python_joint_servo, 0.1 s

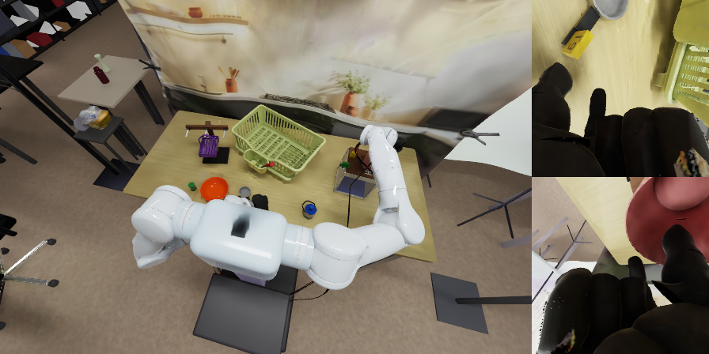R joints -39 -39 50 -84 -65 37 70, 559 -465 283, 22 13 -97, -50 87 0, 35, tips 7 -117 210, 7 -170 193, -4 -126 111, 10 -126 101, 20 -115 89. L joints 109 -62 -48 -132 133 -38 -33, 250 54 85, 9 29 -95, 62 -76 -18, 33, tips 5 135 199, 14 173 190, -1 135 104, 16 126 89, 28 121 85. Camera -138 -92 1042, 50 12 -86, 24 -97 0
right.servo_j([-0.684, -0.674, 0.878, -1.462, -1.139, 0.648, 1.220])
right.gripper.move(0.035)
right.move_thumb(0.007, -0.117, 0.210)
right.move_index(0.007, -0.170, 0.193)
right.move_middle(-0.004, -0.126, 0.111)
right.move_ring(0.010, -0.126, 0.101)
right.move_little(0.020, -0.115, 0.089)
left.servo_j([1.905, -1.078, -0.831, -2.299, 2.322, -0.662, -0.575])
left.gripper.move(0.033)
left.move_thumb(0.005, 0.135, 0.199)
left.move_index(0.014, 0.173, 0.190)
left.move_middle(-0.001, 0.135, 0.104)
left.move_ring(0.016, 0.126, 0.089)
left.move_little(0.028, 0.121, 0.085)

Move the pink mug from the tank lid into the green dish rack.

right.servo_j([-0.699, -0.677, 0.880, -1.462, -1.134, 0.656, 1.205])
right.gripper.move(0.033)
left.gripper.move(0.032)
